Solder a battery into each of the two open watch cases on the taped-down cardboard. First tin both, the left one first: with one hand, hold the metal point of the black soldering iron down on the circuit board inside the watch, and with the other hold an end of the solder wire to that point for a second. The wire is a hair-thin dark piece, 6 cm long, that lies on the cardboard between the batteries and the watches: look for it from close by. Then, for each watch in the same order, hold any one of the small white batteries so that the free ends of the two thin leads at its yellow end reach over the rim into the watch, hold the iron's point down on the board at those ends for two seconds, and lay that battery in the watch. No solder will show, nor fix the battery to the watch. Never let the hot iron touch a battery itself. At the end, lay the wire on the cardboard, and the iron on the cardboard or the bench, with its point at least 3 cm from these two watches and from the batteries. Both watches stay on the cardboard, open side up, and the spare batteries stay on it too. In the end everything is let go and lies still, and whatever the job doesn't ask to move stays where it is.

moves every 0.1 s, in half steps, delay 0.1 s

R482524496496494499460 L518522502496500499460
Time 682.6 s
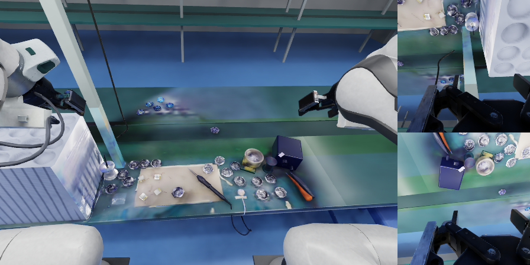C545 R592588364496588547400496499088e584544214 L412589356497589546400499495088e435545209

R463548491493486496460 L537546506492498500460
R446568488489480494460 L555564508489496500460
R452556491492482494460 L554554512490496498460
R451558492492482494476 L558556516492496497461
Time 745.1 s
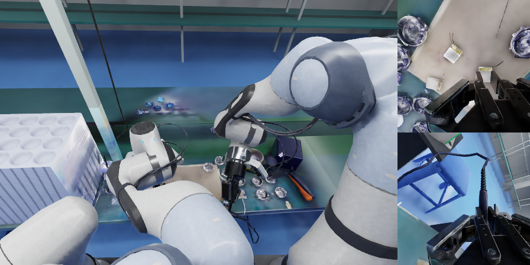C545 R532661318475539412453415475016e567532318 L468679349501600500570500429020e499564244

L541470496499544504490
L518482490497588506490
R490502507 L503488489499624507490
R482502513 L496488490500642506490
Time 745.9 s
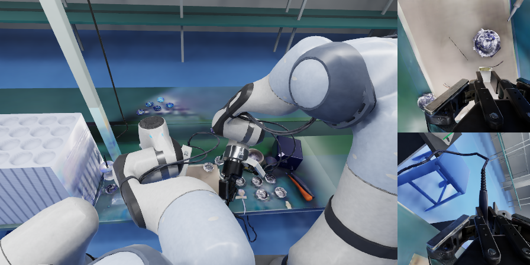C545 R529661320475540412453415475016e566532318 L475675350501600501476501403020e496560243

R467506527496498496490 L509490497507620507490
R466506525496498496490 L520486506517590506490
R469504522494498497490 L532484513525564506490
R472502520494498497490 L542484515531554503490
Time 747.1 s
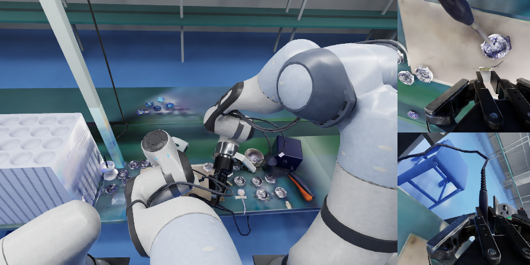C545 R522662325476539411448417478016e563536323 L488671358511595529406519472020e491556237

R491502506496496496490 L510504502510512504490
R494502506496498496490 L508506500510508504490
R496500504496498496490 L507504501507508504490
R497500506496498496490 L507506501507506504490
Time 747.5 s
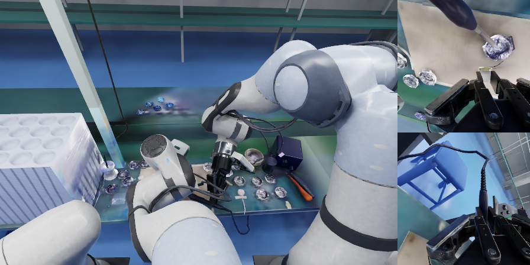C545 R521662325477538410447418479016e562537324 L490673358513594532405520477020e491556236

R497500506 L506508503507504504490
R499502504 L504508504507504504490
R500502503497498494490 L503506509507504504490e510526487
R500502503497498494490 L501502510507502504490e510524487
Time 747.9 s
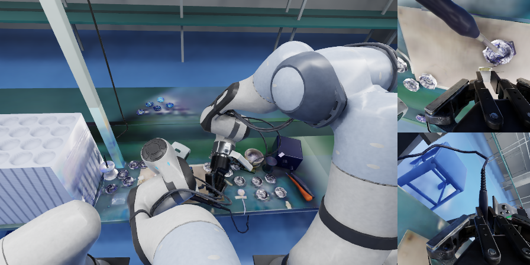C545 R520662325478537410446418480016e562538325 L490675356513594532405521478020e491557236

L501498513506502503490
R503502503 L501496513504502504490
R504500501 L501496513504502504490
R506500503 L503496511504502504490
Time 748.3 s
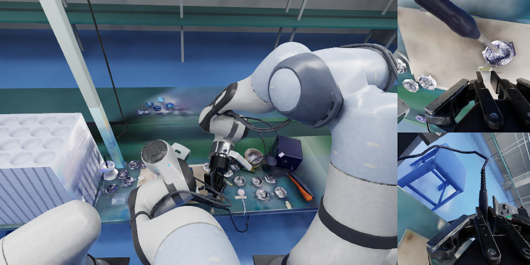C545 R519662326478536409445419481016e561539325 L490675356513594532405520478020e491557236

R504500501 L501496510
R504500501 L498498510
R504500499 L497500508
R504500499 L496500504
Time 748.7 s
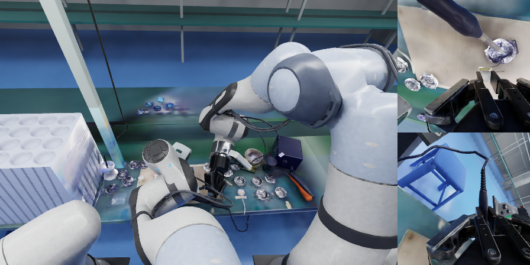C545 R520662326478536409445419481016e561539325 L491675357512593534404520479020e492558236

R504500499
R504500499
L501502496
L503502494
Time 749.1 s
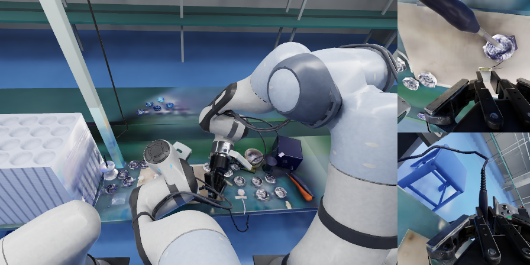C545 R520662326479536409444419481016e561539325 L490674358511593535404519480020e492560235

L503502494
L503500497
hold
hold
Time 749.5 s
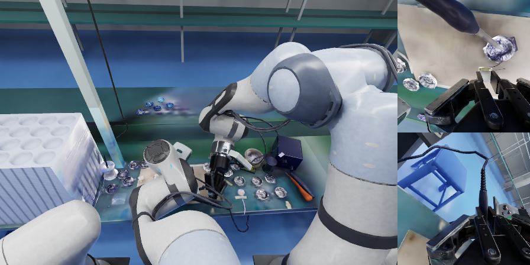C545 R520662326479536409444419481016e561539325 L490675358511593534404519480020e492560235

hold
R500502500 L501500496
L504502493
R500504500 L506502489
